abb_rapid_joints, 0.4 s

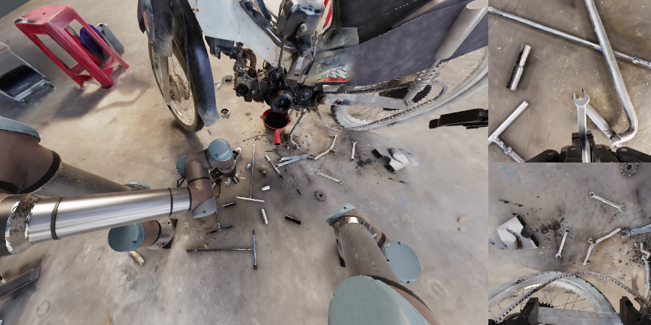R joints 44 -127 109 -95 -71 -41, 374 -544 440, 49 -3 -87, 3 100 -2, 88. L joints 23 -84 125 -130 -90 -18, 294 122 80, 0 0 -100, 74 67 0, 9. Camera 72 -2 782, 41 8 -91, 8 -100 -6
T_ROB_R: MoveAbsJ [43.8,-126.5,109.3,-94.7,-70.9,-40.6], vmax, fine, tool0;
T_ROB_R: g_MoveTo 87.6;
T_ROB_L: MoveAbsJ [23.1,-84.1,124.6,-129.8,-90.1,-18.4], vmax, fine, tool0;
T_ROB_L: g_MoveTo 8.8;

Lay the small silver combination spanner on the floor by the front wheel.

T_ROB_L: MoveAbsJ [31.2,-97.6,126.7,-118.4,-89.7,9.0], vmax, fine, tool0;
T_ROB_L: g_MoveTo 0.0;
